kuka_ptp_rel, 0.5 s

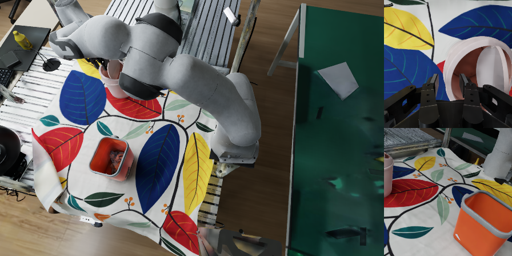R joints 18 42 -44 -93 33 121 10, 655 -202 172, 0 0 -100, -100 1 0, 34. Camera 69 386 998, 10 -41 -91, -97 -23 0

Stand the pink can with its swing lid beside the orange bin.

PTP_REL {A1 -0.15, A2 -0.04, A3 0.17, A4 -0.01, A5 0.20, A6 0.02, A7 -0.11}
GRIP(0.0)
